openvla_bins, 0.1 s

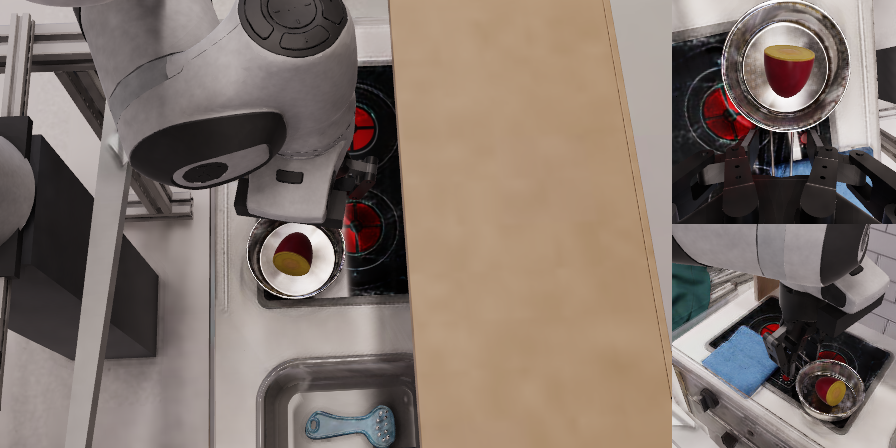R -29 -33 821, 0 32 95, -99 -13 4, 44. Camera 803, 0 -32 -95

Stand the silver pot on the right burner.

128 128 128 128 128 128 13
